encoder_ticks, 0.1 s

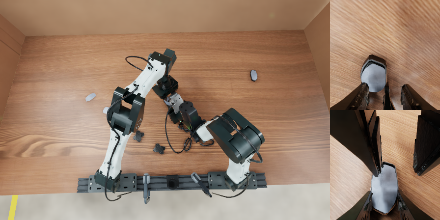R joints 36 113 32 48 -1 -1, 346 -3 14, 68 51 -53, 59 -81 -1, 30. L joints -28 141 119 -74 17 -63, 381 6 35, -21 -18 -96, 60 -80 2, 30. Camera 19 0 903, 32 3 -95, -2 -100 -4
2459,3332,2410,2594,2041,2032,30,1735,3651,3397,1210,2236,1335,30

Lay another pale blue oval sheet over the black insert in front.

2459,3332,2410,2594,2041,2032,25,1728,3655,3397,1217,2238,1338,29
